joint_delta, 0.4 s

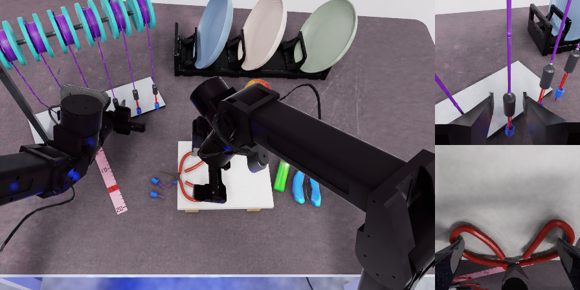R joints 34 111 86 -53 -16 126, 307 -33 85, -1 34 -94, -100 -3 0, 91. L joints -24 103 51 25 -13 -6, 457 139 104, 88 -17 -44, -19 -98 0, 31. Camera 8 -19 712, 50 -8 -86, -3 -100 8

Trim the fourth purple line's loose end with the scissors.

R500500500500500500501 L502501506492505505469
